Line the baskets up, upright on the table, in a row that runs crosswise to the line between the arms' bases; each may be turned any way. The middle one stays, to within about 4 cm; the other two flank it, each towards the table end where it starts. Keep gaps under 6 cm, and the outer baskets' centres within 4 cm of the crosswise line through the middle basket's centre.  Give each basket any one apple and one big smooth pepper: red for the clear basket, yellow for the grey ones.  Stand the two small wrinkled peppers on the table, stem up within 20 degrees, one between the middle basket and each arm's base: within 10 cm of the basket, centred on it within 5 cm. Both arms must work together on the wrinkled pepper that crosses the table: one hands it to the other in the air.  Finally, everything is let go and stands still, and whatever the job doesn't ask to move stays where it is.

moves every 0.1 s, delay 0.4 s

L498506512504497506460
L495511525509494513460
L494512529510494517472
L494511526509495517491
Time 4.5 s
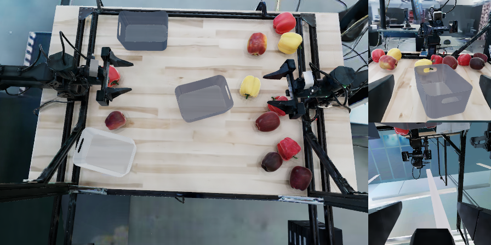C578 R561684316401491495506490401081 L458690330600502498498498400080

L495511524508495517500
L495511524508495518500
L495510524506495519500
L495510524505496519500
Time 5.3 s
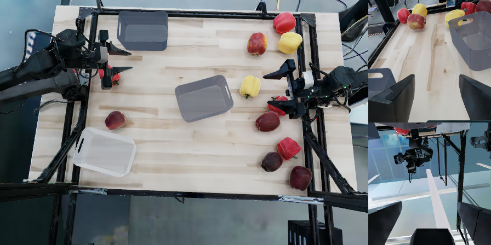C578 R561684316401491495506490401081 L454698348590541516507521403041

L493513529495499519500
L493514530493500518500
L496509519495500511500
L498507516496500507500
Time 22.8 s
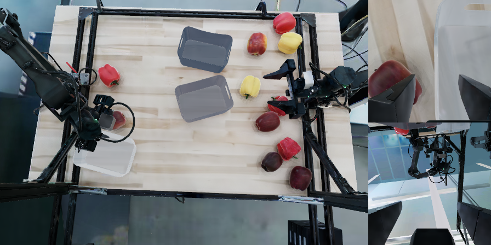C578 R561684316401491495506490401081 L435715290529594482473490404040

L507524495
L508527495
L507522496
L506518497500500499500
L503511498
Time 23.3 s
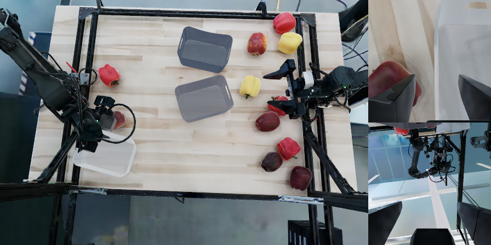C578 R561684316401491495506490401081 L435718289529594482473490404040

L502508498
L503508498
L503509499
L502508499
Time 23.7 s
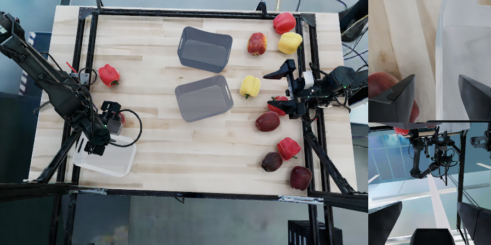C578 R561684316401491495506490401081 L438726288530594482473490404040

L501507499
L502505499
L502505499
L501505499
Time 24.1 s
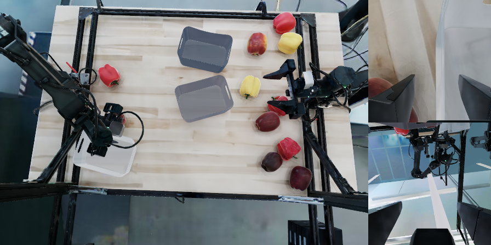C578 R561684316401491495506490401081 L439729287530594482473490404040

L501505499
L500503499
hold
hold
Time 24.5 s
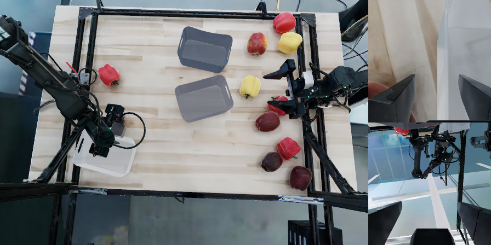C578 R561684316401491495506490401081 L440731287530594482473490404040

hold
L500500500500500500460
L500500500500500500460
L500500500500500500473
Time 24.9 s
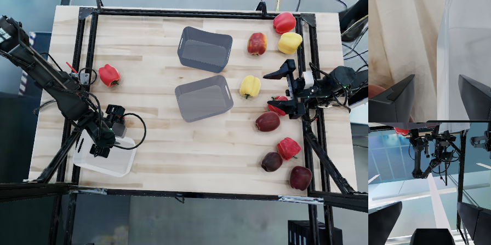C578 R561684316401491495506490401081 L440732286530594482473490404040

L500500500500500500493
hold
hold
hold
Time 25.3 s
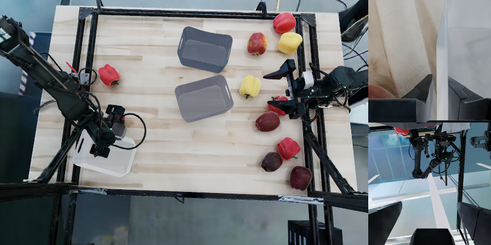C578 R561684316401491495506490401081 L440732286530594482473490404005

L503486500
L505473500
L516470498
L524475498
L530480498
L532483498
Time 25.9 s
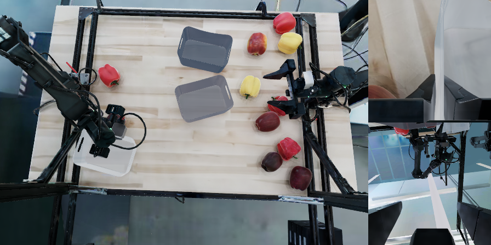C578 R561684316401491495506490401081 L441729286530594482473490404003

L533486498
L533487497
L534488497
L534489498
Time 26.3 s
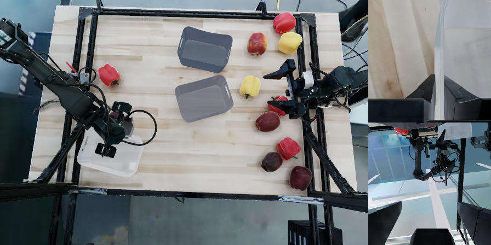C578 R561684316401491495506490401081 L450720285530594482473490404003

L533489498
L533488497
L534488497500499499498
L534489498
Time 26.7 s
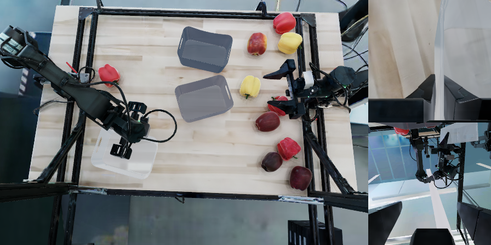C578 R561684316401491495506490401081 L464715284530594482474490404003

L534491498
L534492499
L535495500
L535498501
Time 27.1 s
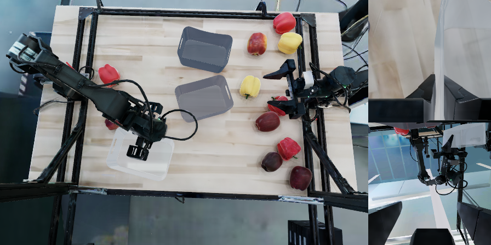C578 R561684316401491495506490401081 L477711283530594482474490404003

L535502502
L535505503
L534508504
L533511504
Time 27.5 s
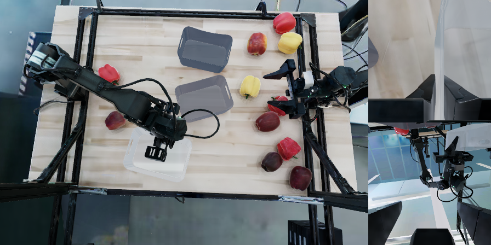C578 R561684316401491495506490401081 L491709282530594483475490404003

L532514505
L531515506500499499498
L529517506
L529517506
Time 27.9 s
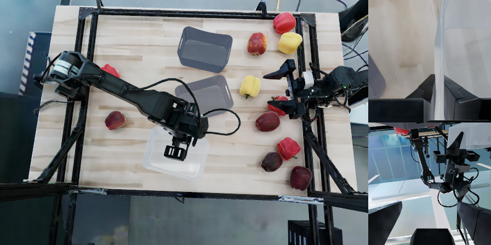C578 R561684316401491495506490401081 L505712283530594483475490404003

L518510504
L514510503
L515513502
L516514503
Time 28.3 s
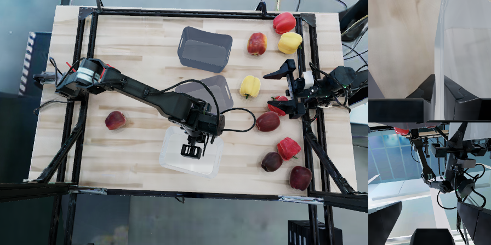C578 R561684316401491495506490401081 L517719285530594483476490404003

L509507502
L505507500
L503509500
L503510499
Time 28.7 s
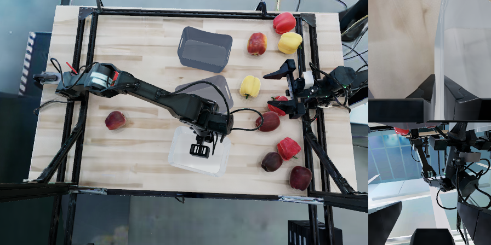C578 R561684316401491495506490401081 L523725286530594483475490404003

L502508500
L502506500
L501505500
L501504500
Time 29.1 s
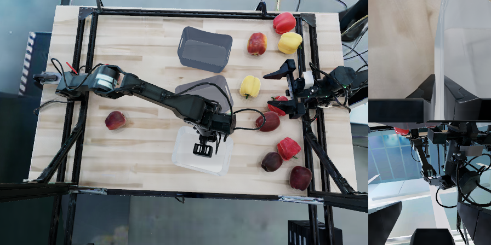C578 R561684316401491495506490401081 L525729286530594483476490404003

L501505500
L501505500
L501503501
L500502500
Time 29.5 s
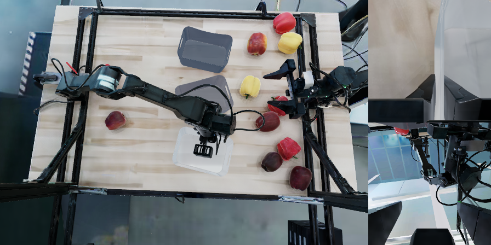C578 R561684316401491495506490401081 L526731286530594483475490404003

hold
hold
hold
L501501500500500500528
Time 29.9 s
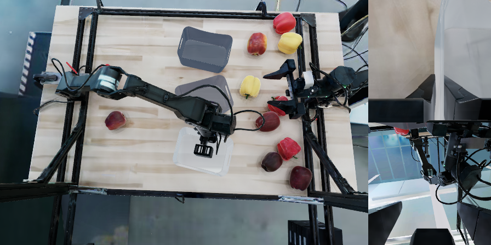C578 R561684316401491495506490401081 L526732286530594482475489404003

L500501500500500500528
L501500501501500500521
L500500500500500500505
hold
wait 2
